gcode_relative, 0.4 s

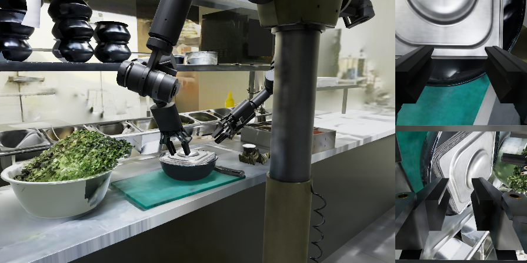R 351 16 161, 22 77 -60, -7 62 78, 23. L 333 225 137, 1 -40 -92, -92 -36 14, 51. Camera -590 922 444, 75 -63 -19, -65 -76 0

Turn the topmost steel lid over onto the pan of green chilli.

T1 G91 G1 X0.0 Y0.0 Z0.0 A0.0 B0.0 C0.0 S24.1
T2 G91 G1 X-1.4 Y0.4 Z-9.6 A0.0 B0.0 C0.0 S0.0
